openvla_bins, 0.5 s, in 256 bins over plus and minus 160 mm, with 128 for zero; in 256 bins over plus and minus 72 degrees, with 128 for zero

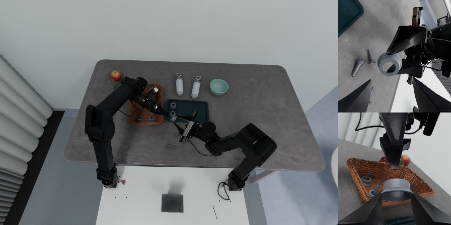R 34 36 923, -82 -45 35, 50 -87 5, 32. L -23 5 902, 82 49 29, 28 9 -96, 47. Camera 953, 1 -54 -84

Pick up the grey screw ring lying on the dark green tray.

128 128 128 128 128 128 0 128 128 128 128 128 128 140
